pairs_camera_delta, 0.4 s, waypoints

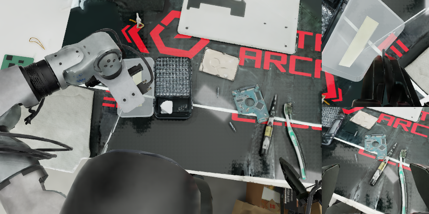R 271 93 515, -25 -63 73, 96 -24 12, 82. L -95 -42 639, 4 33 94, -83 53 -14, 3. Camera 692, 0 -22 -98

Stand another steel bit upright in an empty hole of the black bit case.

R: position x=+0 y=+0 z=+0 | L: position x=+48 y=-7 z=-12 rotation rx=+12.0 ry=+5.2 rz=+29.4 grip=-3
